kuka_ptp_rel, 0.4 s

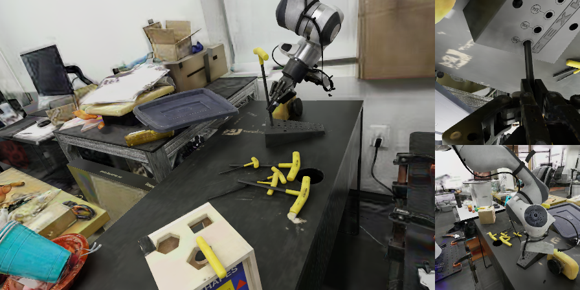R joints -40 34 4 -111 65 132 -134, 578 -252 109, 50 50 -71, -71 71 0, 10. Camera 231 539 463, 54 -70 -47, -84 -50 -22

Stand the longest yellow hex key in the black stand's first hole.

PTP_REL {A1 -0.15, A2 0.70, A3 0.13, A4 0.05, A5 0.37, A6 0.31, A7 -0.75}
GRIP(0.2)
